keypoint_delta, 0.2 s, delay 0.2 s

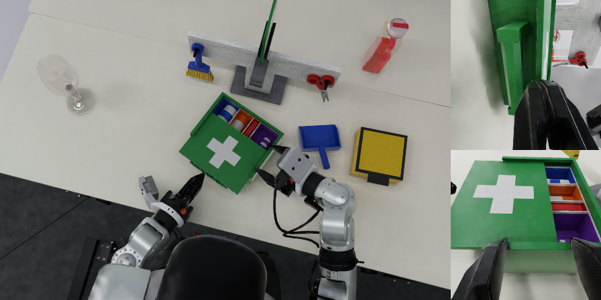R 86 863 208, -73 42 54, 59 -1 80, 50. L -51 874 171, 58 22 78, 14 -97 18, 0. Camera 940, 0 97 26, 100 0 0

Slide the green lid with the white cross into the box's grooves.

R500501499498503496504505503 L502501502501500499501500499
